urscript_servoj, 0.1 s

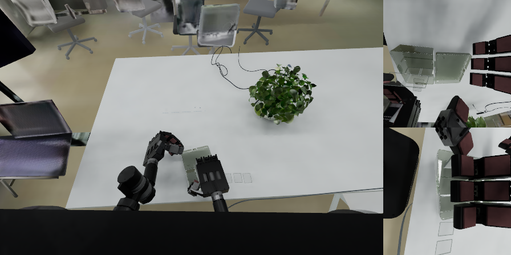R joints 96 -106 -117 -40 27 -39 -32, 410 -10 89, 35 85 -39, 78 -49 -38, 0, tips -16 95 158, -23 82 114, -25 101 90, -23 122 68. L joints 79 113 91 63 87 -14 66, 541 79 141, 61 -78 12, -46 -22 86, 59, tips -23 -98 157, -25 -154 167, -28 -180 146, -27 -198 118. Torso joints 28. Base. Camera 110 -2 948, 57 3 -82, 2 -100 -2
servoj([1.6777, -1.8491, -2.0361, -0.7012, 0.4707, -0.6789, -0.5605]) # right
rq_move(255) # right
set_thumb([-0.016, 0.095, 0.158]) # right
set_index([-0.023, 0.082, 0.114]) # right
set_middle([-0.025, 0.101, 0.090]) # right
set_ring([-0.023, 0.122, 0.068]) # right
servoj([1.3819, 1.9699, 1.5812, 1.1038, 1.5250, -0.2397, 1.1480]) # left
rq_move(132) # left
set_thumb([-0.023, -0.098, 0.157]) # left
set_index([-0.025, -0.154, 0.167]) # left
set_middle([-0.028, -0.180, 0.146]) # left
set_ring([-0.027, -0.198, 0.118]) # left
set_torso([0.028])
set_base([0.000, 0.000, 0.0000])

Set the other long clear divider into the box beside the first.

servoj([1.6831, -1.8500, -2.0373, -0.6868, 0.4695, -0.6874, -0.5555]) # right
set_index([-0.022, 0.083, 0.114]) # right
servoj([1.3818, 1.9709, 1.5786, 1.1038, 1.5292, -0.2375, 1.1477]) # left
rq_move(133) # left
set_thumb([-0.022, -0.099, 0.156]) # left
set_index([-0.026, -0.153, 0.167]) # left
set_middle([-0.028, -0.180, 0.147]) # left
set_ring([-0.027, -0.199, 0.118]) # left
set_base([0.000, 0.000, -0.0004])
